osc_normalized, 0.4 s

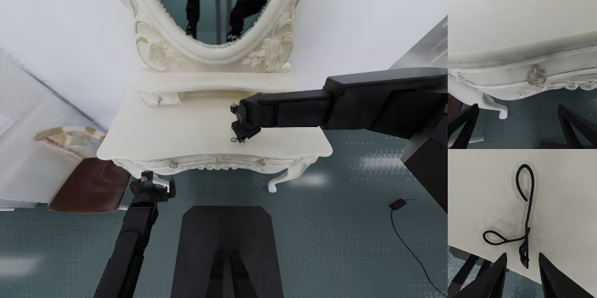R 516 -60 31, -1 0 -100, 50 -87 -1, 40. L 363 285 -40, 84 13 -52, 5 -99 -16, 99. Base. Camera 216 23 466, 49 0 -87, 1 -100 0

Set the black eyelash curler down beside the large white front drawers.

[0.035, 0.000, -0.016, 0.003, -0.017, -0.002, 0.19, 0.000, 0.000, 0.000, 0.000, 0.000, 0.000, -0.98, 0.000, 0.000, 0.000]
